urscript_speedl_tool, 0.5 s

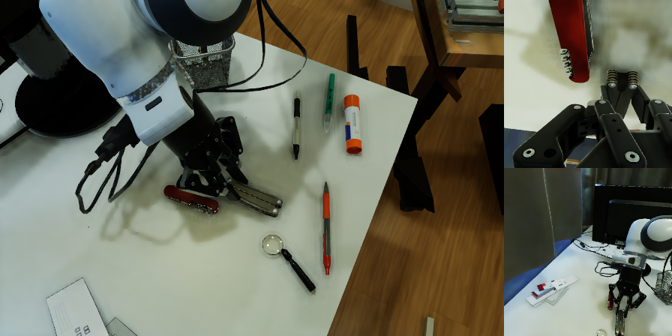R -26 523 237, 48 83 -30, 40 10 91, 29. Camera 544, 0 89 46, 100 0 0

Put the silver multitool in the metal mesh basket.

speedl(in_tool([-0.052, 0.009, -0.103, 0.07, 0.28, 0.12]), a=5)
rq_move(254)
